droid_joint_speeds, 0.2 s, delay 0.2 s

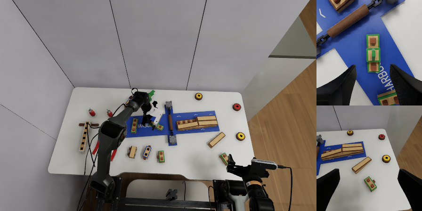R joints -2 0 -28 -4 63 3, 110 -326 263, 84 -9 -53, -11 -99 -1, 100. L joints -21 127 -95 -16 65 98, 374 85 89, -10 -23 -97, -91 42 -1, 56. Camera -82 42 1089, 48 1 -88, 2 -100 0

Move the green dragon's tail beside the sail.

[0.00, 0.00, 0.00, 0.00, 0.00, 0.00, 0.00, -0.05, 0.11, 0.11, -0.04, -0.21, 0.02, 0.45]
